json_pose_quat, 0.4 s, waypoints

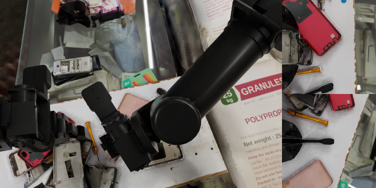R 340 3 21, 40 7 -91, 18 -98 0, 9. L 366 126 42, 7 -2 -100, -23 -97 0, 73. Camera 148 6 621, 41 -19 -89, -43 -90 0
{"right": {"position": [0.340, 0.003, 0.021], "rotation": [0.018, -0.975, -0.087, -0.206], "gripper": 0.009}, "left": {"position": [0.366, 0.126, 0.042], "rotation": [0.004, 0.993, -0.115, 0.036], "gripper": 0.073}}

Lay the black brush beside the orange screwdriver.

{"right": {"position": [0.341, 0.002, 0.017], "rotation": [0.020, -0.974, -0.089, -0.205], "gripper": 0.000}, "left": {"position": [0.365, 0.127, 0.041], "rotation": [0.006, 0.993, -0.115, 0.034], "gripper": 0.062}}
